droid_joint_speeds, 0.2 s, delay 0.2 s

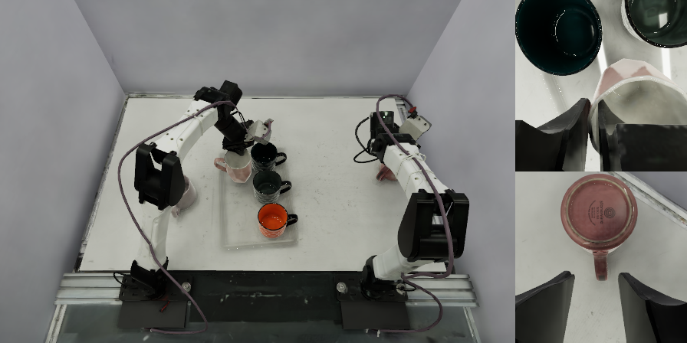R joints -1 89 66 -33 39 43, 368 -400 151, 43 -64 -64, -83 -55 -1, 41. L joints -25 126 119 -72 31 74, 396 63 134, -6 -52 -85, -98 19 -5, 7. Camera -175 8 962, 51 1 -86, 0 -100 -1

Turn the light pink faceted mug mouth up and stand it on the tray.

[0.00, 0.00, 0.01, 0.00, 0.00, 0.00, 0.50, 0.01, 0.00, 0.00, 0.00, 0.01, 0.01, 1.00]
